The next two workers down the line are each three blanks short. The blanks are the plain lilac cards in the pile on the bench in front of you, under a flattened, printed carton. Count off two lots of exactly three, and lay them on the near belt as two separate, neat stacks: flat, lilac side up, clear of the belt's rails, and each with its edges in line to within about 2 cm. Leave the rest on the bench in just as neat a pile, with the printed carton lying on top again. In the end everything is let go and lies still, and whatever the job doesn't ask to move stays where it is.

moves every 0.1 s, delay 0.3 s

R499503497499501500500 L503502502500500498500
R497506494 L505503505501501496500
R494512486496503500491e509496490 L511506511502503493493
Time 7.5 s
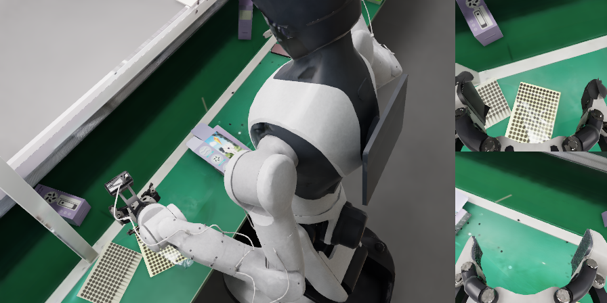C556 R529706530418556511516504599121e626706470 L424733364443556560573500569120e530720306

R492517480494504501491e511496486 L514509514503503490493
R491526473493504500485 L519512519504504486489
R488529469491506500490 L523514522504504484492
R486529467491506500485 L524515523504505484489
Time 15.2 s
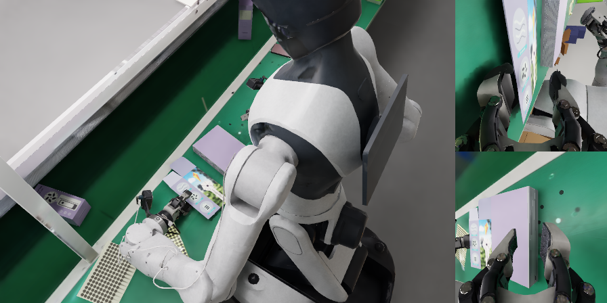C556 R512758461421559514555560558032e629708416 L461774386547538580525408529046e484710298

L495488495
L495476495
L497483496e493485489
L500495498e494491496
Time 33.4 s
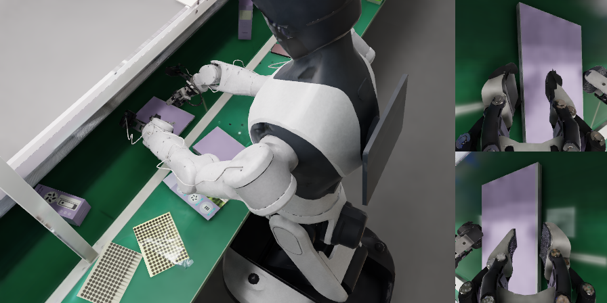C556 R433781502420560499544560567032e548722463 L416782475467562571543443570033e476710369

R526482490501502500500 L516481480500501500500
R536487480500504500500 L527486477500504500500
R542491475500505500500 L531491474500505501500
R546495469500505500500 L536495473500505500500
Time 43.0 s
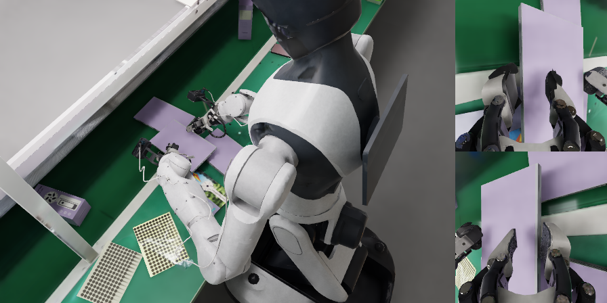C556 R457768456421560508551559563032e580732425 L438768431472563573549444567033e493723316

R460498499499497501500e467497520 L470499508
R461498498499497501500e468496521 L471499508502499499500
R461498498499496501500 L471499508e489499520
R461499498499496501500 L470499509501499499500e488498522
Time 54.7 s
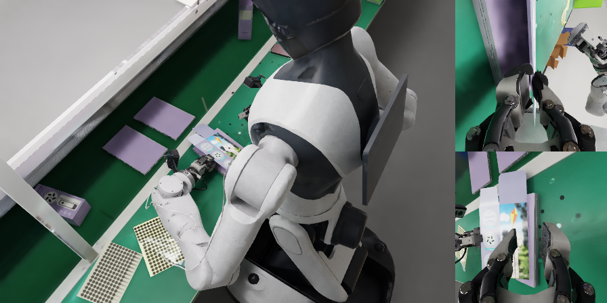C556 R509758463421560513555560558032e631709429 L481769423546539580525408530000e486718309

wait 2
L500500500500501500514
L501501500500501500509
L501502501500500500525
L502503501500500499519
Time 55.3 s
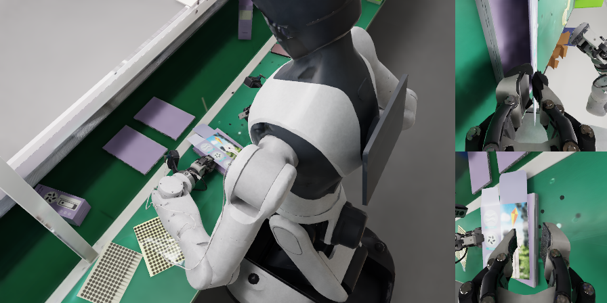C556 R509758463421560513555560558032e631709429 L481769423547539580526408530001e486718310

L501503500500500499531
L500503499500500500521
L495500495500500500517
L491499491500500500507
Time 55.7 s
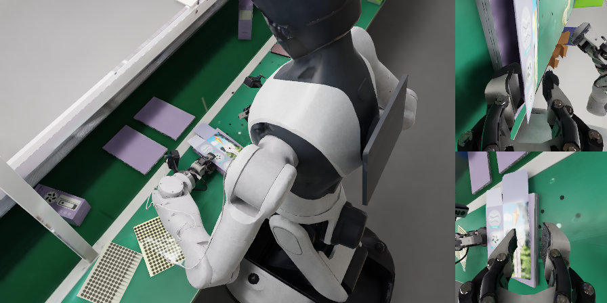C556 R509758463421560513555560558032e631709429 L481770424547539579526408530030e486718310

L485491485
L482483481
L480473480
L480467480
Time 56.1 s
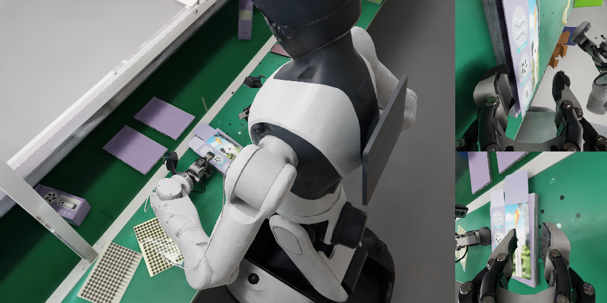C556 R509758463421560513555560558032e631709429 L479770421547538579525408529051e485717309

L484473485
L489482489
L496491494
L498497497
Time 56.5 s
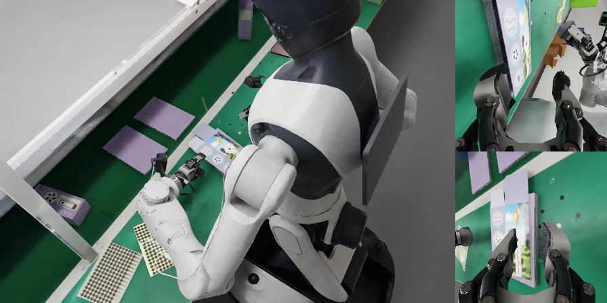C556 R509758463421560513555560558032e631709429 L472759414547538580525408529051e483712303

Le503503501
Le503503502
hold
hold
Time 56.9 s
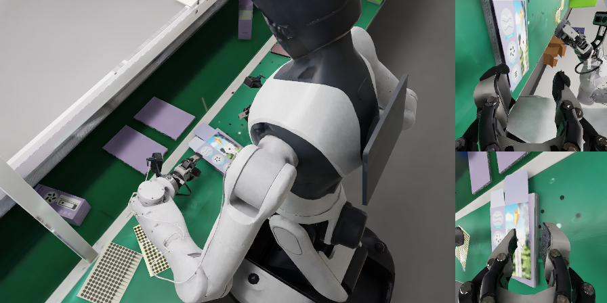C556 R509758463421560513555560558032e631709429 L470756412547539580526408529051e482710300

hold
hold
hold
hold
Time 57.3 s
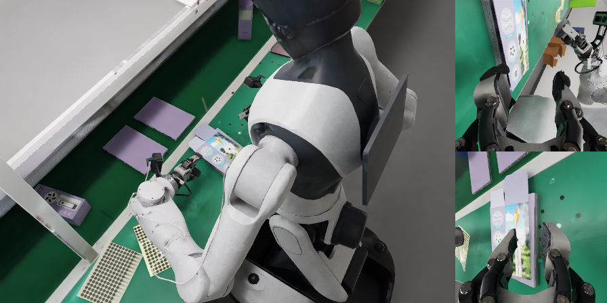C556 R509758463421560513555560558032e631709429 L470756412547538580526408529051e482711301

hold
hold
hold
hold
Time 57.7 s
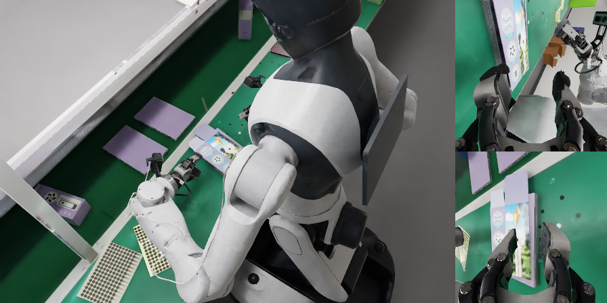C556 R509758463421560513555560558032e631709429 L470756412547538579526408529051e482711301

hold
hold
hold
hold
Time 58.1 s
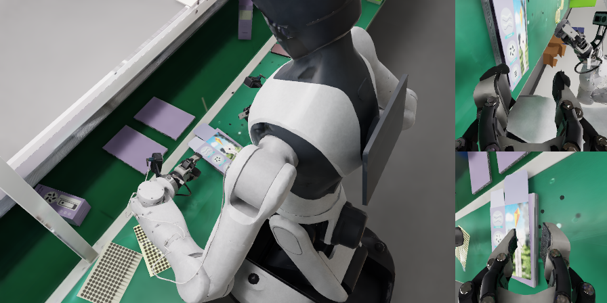C556 R509758463421560513555560558032e631709429 L470756412547538580525408529051e483711301

hold
hold
hold
hold
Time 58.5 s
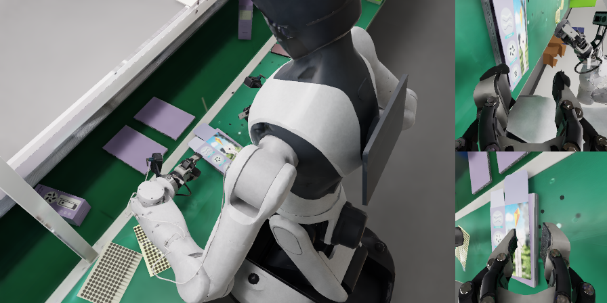C556 R509758463421560513555560558032e631709429 L470756412547538580525408529051e483711301

done
